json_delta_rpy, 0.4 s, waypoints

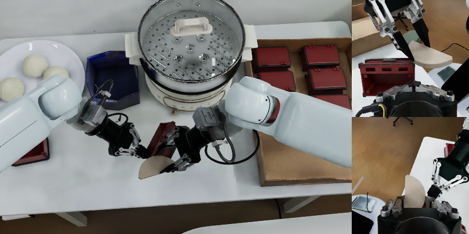R 355 36 191, -16 65 -74, 97 25 1, 45. L 386 60 131, -33 -64 -69, -87 49 -4, 3. Camera 91 18 1094, 39 -3 -92, -8 -100 0

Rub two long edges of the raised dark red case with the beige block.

{"right": {"position": {"x": 59.8, "y": -31.7, "z": -2.1}, "rotation": {"roll": -0.7, "pitch": -1.1, "yaw": -1.1}, "grip": 0.00}, "left": {"position": {"x": -0.6, "y": 2.2, "z": -1.0}, "rotation": {"roll": 0.1, "pitch": 0.2, "yaw": -0.3}, "grip": 0.00}}
